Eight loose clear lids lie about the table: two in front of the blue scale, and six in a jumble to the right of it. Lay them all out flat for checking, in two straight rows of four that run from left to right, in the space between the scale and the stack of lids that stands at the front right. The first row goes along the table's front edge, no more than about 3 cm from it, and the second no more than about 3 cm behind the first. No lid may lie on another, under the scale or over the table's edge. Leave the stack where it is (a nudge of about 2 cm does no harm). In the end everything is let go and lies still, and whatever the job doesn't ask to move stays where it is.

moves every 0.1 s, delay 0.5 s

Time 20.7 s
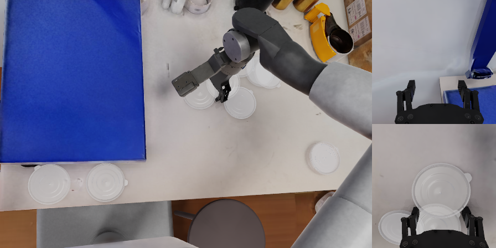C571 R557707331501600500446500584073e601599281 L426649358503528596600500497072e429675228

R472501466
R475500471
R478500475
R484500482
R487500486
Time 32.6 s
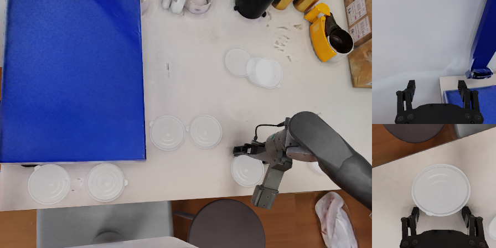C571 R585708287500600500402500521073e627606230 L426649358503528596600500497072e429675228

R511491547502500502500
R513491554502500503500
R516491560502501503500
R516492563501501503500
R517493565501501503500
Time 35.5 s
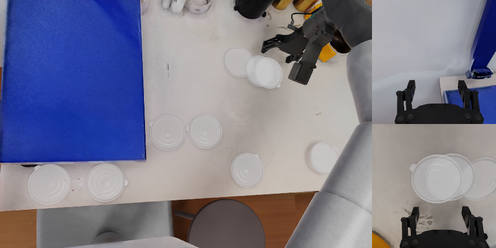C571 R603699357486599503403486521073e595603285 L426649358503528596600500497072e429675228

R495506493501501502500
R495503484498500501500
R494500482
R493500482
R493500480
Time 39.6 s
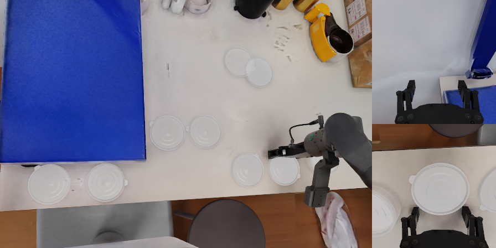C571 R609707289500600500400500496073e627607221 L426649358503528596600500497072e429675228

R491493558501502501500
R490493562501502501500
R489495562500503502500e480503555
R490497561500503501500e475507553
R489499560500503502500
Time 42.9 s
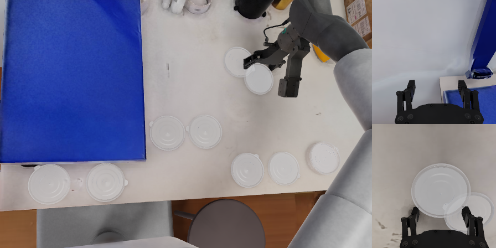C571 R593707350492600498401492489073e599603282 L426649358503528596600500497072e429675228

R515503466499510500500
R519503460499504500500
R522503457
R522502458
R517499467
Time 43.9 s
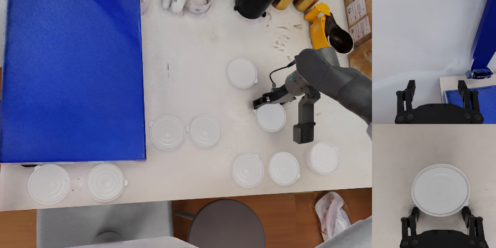C571 R601708322500600500402500478073e618600259 L426649358503528596600500497072e429675228

R499499502
R500499502
hold
hold
R500497503
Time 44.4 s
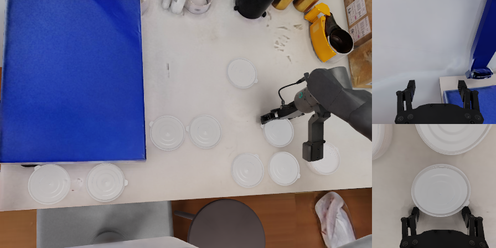C571 R605708314500600500402500478073e623602249 L426649358503528596600500497072e429675228

R499495505
R499491505
R499488505
R492490517500501500500
R484493528500503500500
R477494540500504499500
R474496545500505499500
R471497551500506499500
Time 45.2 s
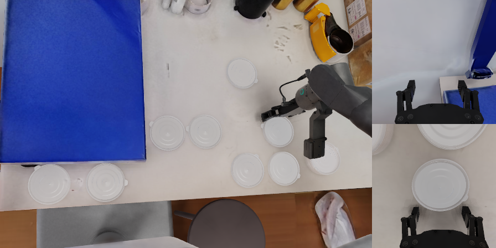C571 R605706315500600500402500478073e622602251 L426649358503528596600500497072e429675228

R471498552500506499500
R474499548500505499500
R478501542500505499500
R483502533500504499500
R486502526500503499500
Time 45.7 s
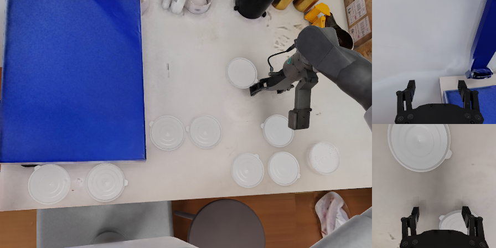C571 R594702333499600500401499485073e613599266 L426649358503528596600500497072e429675228

R493502513
R498502503
R501502498
R501501498
R501501498
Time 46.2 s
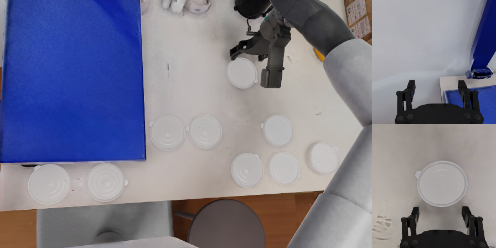C571 R582701355500600500400500494073e596601284 L426649358503528596600500497072e429675228

R501501498
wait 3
R501507499
R502513498
R501514499
R499512500
R498509501
R499507501
R499504495
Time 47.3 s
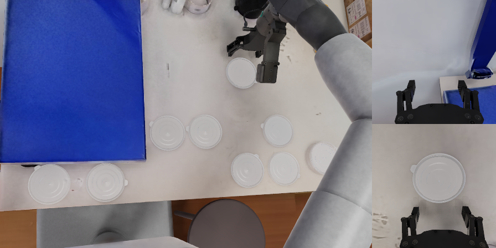C571 R581703356500600500400500495073e592603287 L426649358503528596600500497072e429675228

R499501488e510491494
R499499479e518487488
R500498474
R499499465
R498498460
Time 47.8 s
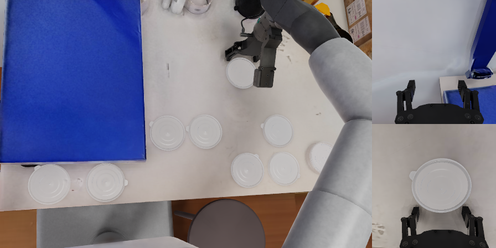C571 R581708355500600500400500495073e593605287 L426649358503528596600500497072e429675228

R498498455
R497498453
R497499456e529506466
R497499460e525510467
R495499468
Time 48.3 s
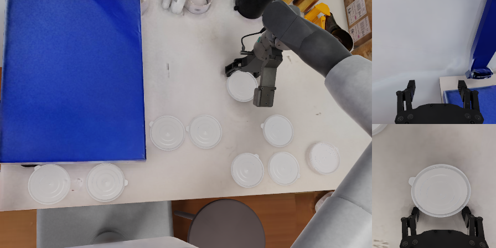C571 R582709342501600500400501495073e602601279 L426649358503528596600500497072e429675228

R496499473
R498498482
R499499487
R499499495
hold
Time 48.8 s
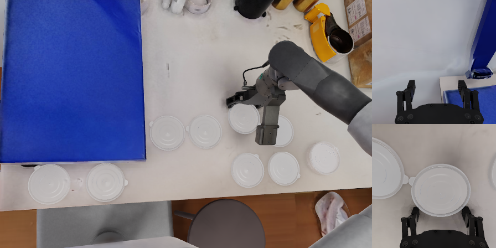C571 R582708320501600499400501495073e616601264 L426649358503528596600500497072e429675228

R500499502
hold
hold
hold
hold
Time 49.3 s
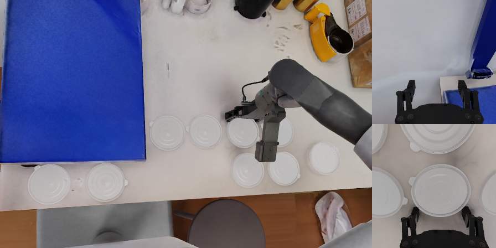C571 R581708312500600499400500495073e619602258 L426649358503528596600500497072e429675228

hold
R500498502
R500496504
R500491505
R499487505
R488490493500512501500
R478494480499524501500
R472498471497528501500
R471498470497528501500e503507495
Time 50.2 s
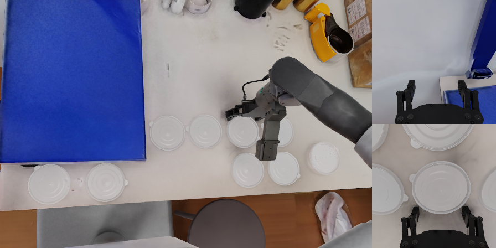C571 R581707313500600499400500495073e619601258 L426649358503528596600500497072e429675228

R469498467497528501500e503508495
R466498466497528502500
R463497464497527502500
R463497462497527502500
R459498458497527503500
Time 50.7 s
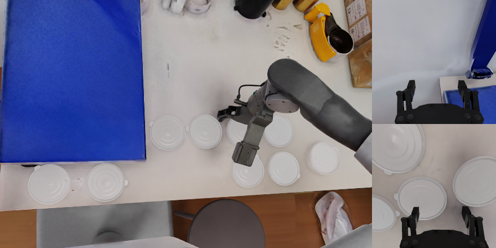C571 R572703306499600498404500529073e620601256 L426649358503528596600500497072e429675228

R455498456498527503500
R452497453493525502500
R449496451488522502500
R446496457490519497500
R443497461493516493500
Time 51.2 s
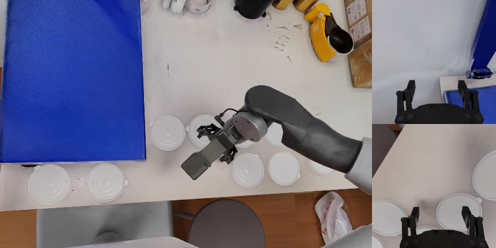C571 R555702289495600495434500575073e620604257 L426649358503528596600500497072e429675228

R436499471500512498500
R433501481507512500500e426504556
R424502487511512504500e424515549
R414502490513512508500e418520543
R411502492510510507500e411516539
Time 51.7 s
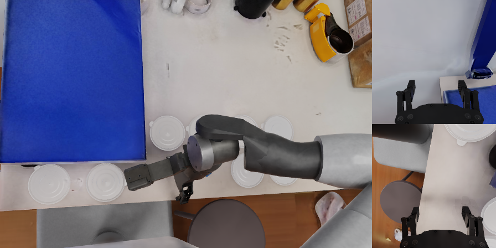C571 R530701267492599485473512595073e610610271 L426649358503528596600500497072e429675228

R414501494507508504500e407509533
R430500497504505502500e421500523
R453499500
R481500504
R493499502e494495501
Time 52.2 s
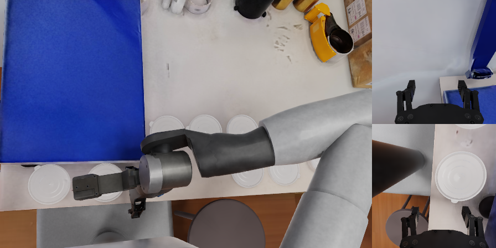C571 R504701262482598493485505599073e588613288 L426649358503528596600500497072e429675228

Re499495501
hold
hold
hold
R500506502500498500500
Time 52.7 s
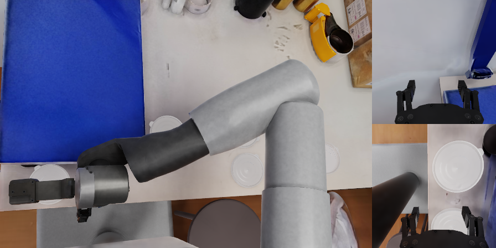C571 R480701261480598498491500600073e562614296 L426649358503528596600500497072e429675228

R500511504500495500500
R502514502499497500500e496492501
R502513501e492487502
R502510503
R501508502
R508504501
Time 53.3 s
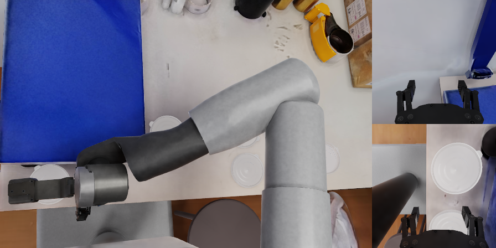C571 R479702262479598498488499599073e561613297 L426649358503528596600500497072e429675228

R516502500500499500500e508487500
R526500500500496500500e517481499
R533500503501493499500
R542500501500489499500
R548500500500485499500
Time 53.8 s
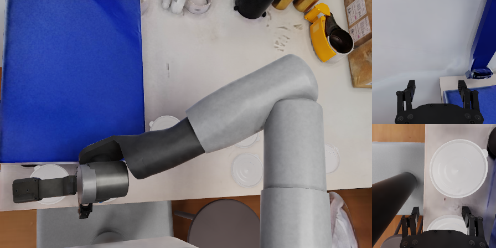C571 R480707262479598497487500599073e561610297 L426649358503528596600500497072e429675228

R555500500500485499500
R557500500500486499500
R557500508499492500500e555482473
R555499517498498500500e562491465
R551500521499502500500
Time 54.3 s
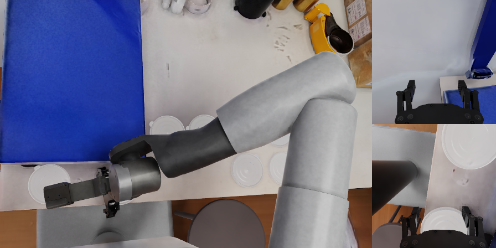C571 R495707262479598495473500596073e572603295 L426649358503528596600500497072e429675228

R550500522501502499500
R549500515e554513448
R545500508
R535500501
R529500501
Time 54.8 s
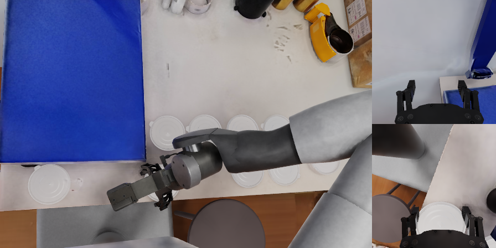C571 R522707267480597490457501590073e596593282 L426649358503528596600500497072e429675228

R521500502
R516500502
R508499501e507510483
R502500501e503506492
hold
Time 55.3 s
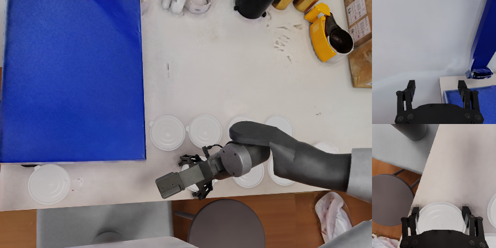C571 R545707272481598491457500590073e618597258 L426649358503528596600500497072e429675228

hold
hold
hold
R498498499
R497496498
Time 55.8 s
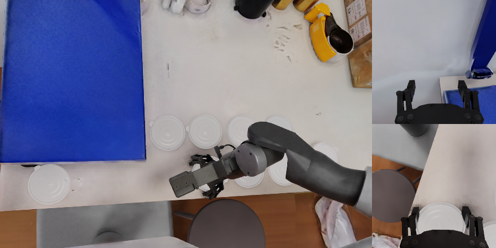C571 R550707272481598491458500591073e623601248 L426649358503528596600500497072e429675228

R495490498499499500500
R495486499498499501500
R481489495495504503500e499508503
R468492489493508505500e496512512
R454494483491510508500
R447494480490511509500
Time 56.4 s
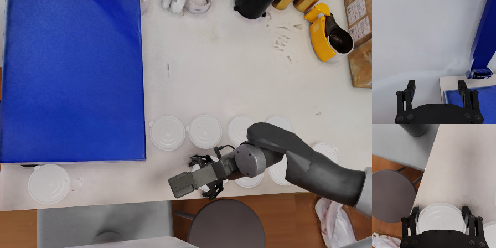C571 R549706271481598490458501591073e623602248 L426649358503528596600500497072e429675228

R442494480491510505500
R439495480492509502500
R435496484498508499500
R435499489504509496500e449553546
R432498491507508503500e454562527
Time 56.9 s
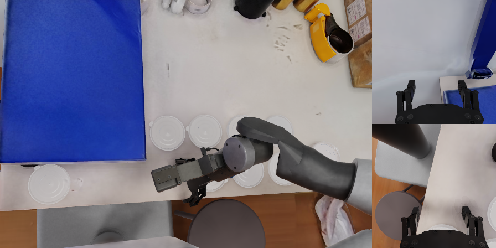C571 R534702267470594482470509595073e620606255 L426649358503528596600500497072e429675228

R429498491508509511500
R432499492507509512500
R433499492505507511500
R433499495502505509500e447526512
R434499496500503507500e444513515
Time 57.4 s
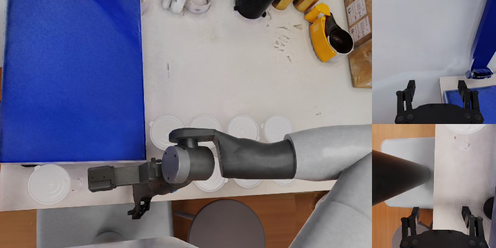C571 R503700261467593486490511599073e602620277 L426649358503528596600500497072e429675228

R443500501501501505500
R449500501500501505500
R460500501500501504500
R467500500500500503500e471493509
R482500500e483490508
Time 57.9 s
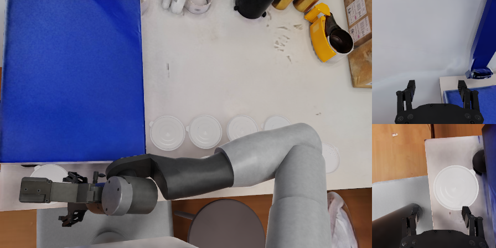C571 R469700259450587501503500600073e579643281 L426649358503528596600500497072e429675228

R496501502
hold
hold
hold
R500505502
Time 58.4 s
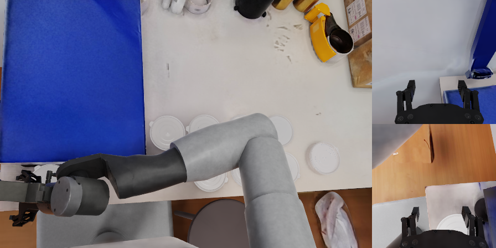C571 R447699260444583502504500600073e560646285 L426649358503528596600500497072e429675228

R500511504
R501514504
R501514502
R501511500e498496503
R501509499e498496503
R507504500
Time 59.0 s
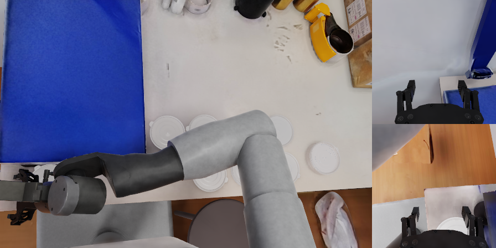C571 R446701260444583502504500600073e559644286 L426649358503528596600500497072e429675228

R514501500
R525500501
R530500502
R539500501500497497500
R545500501500494495500
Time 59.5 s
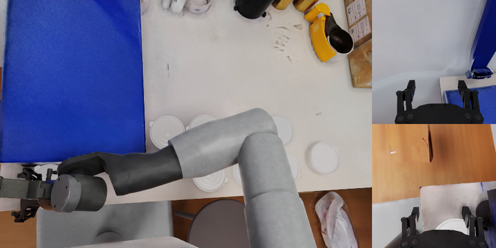C571 R447706261444583502504500600073e560643286 L426649358503528596600500497072e429675228

R550500501500488491500
R553500500501484488500
R552499502503482487500
R551500501504480487500
R551501503505479487500
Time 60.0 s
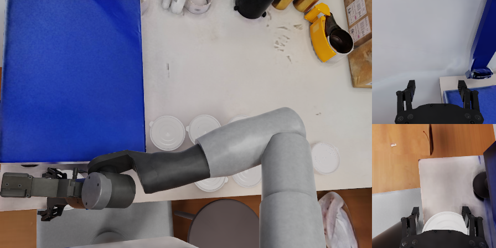C571 R462706262446584500501500600073e572638287 L426649358503528596600500497072e429675228

R553501505505479487500
R554501505505481490500
R555500505504483493500
R551500503502488496500
R546500505501492498500
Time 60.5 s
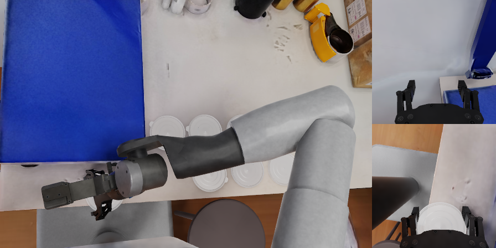C571 R488707261467594489470500595073e582618290 L426649358503528596600500497072e429675228

R536500509500495499500e534492479
R528500515e533502479
R516500513
R512500511
R506500506e510505493
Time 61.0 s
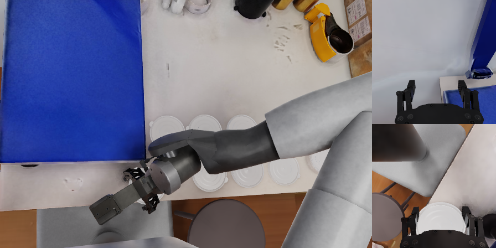C571 R514707263482598488443499582073e589598288 L426649358503528596600500497072e429675228

R503500502e507507496
hold
hold
hold
R499498499
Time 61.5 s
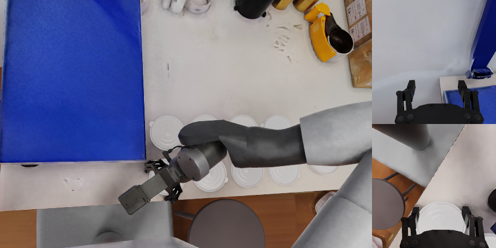C571 R525707268483598487440500580073e600595281 L426649358503528596600500497072e429675228

R499496499
R500492500
R500488501e511506491
R503478501498499499500e516503486
R506470497494499499500
R508467501494499501500
R509468503495499502500
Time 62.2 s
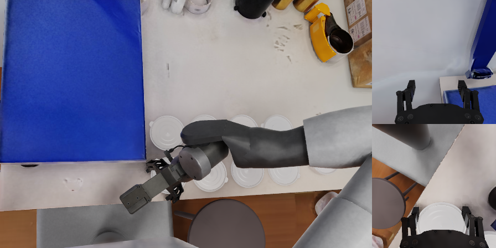C571 R525706268483598487440500580073e602596279 L426649358503528596600500497072e429675228

R512475506497500502500
R513481508e518504477
R509491505e512507486
R500497501
hold
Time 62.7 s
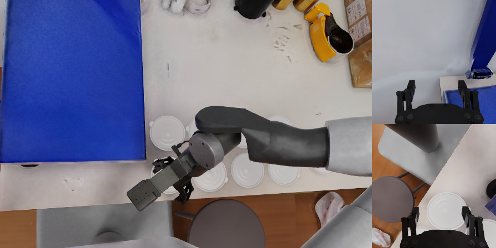C571 R528694267484596478439508579073e609594272 L426649358503528596600500497072e429675228

hold
hold
hold
hold
hold
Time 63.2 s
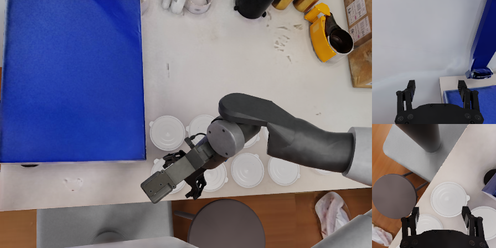C571 R532687269483596477439508579073e614594265 L426649358503528596600500497072e429675228

hold
hold
hold
hold
hold
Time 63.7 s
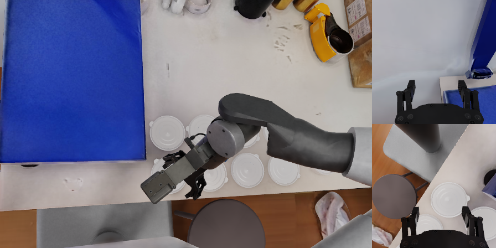C571 R532687269483596477439508579073e614594265 L426649358503528596600500497072e429675228

hold
hold
hold
hold
hold
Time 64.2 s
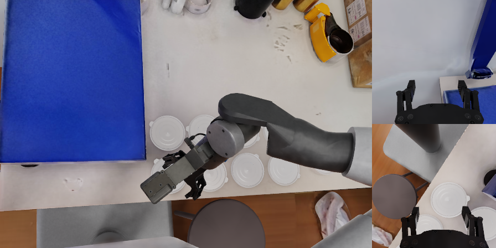C571 R532687269483596477439508579073e614594265 L426649358503528596600500497072e429675228

done
